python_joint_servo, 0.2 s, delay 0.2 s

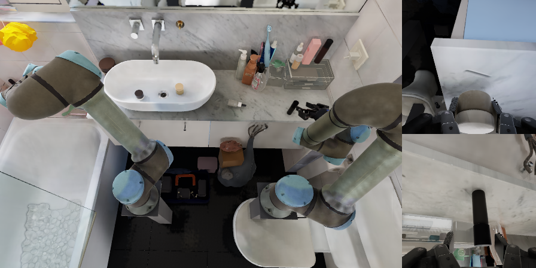R joints -114 -114 -144 34 130 -29, 446 -465 80, 76 36 -54, -41 91 3, 59. L joints -34 -126 -87 -93 69 153, 476 606 22, 0 -65 -76, 100 0 -1, 46. Camera -185 36 988, 45 1 -89, 2 -100 0
right.servo_j([-1.994, -1.991, -2.517, 0.592, 2.264, -0.507])
right.gripper.move(0.059)
left.servo_j([-0.588, -2.192, -1.516, -1.629, 1.207, 2.678])
left.gripper.move(0.046)

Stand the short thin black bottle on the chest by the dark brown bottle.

right.servo_j([-2.093, -2.119, -2.529, 0.657, 2.415, -0.685])
right.gripper.move(0.058)
left.servo_j([-0.588, -2.181, -1.507, -1.647, 1.206, 2.678])
left.gripper.move(0.006)
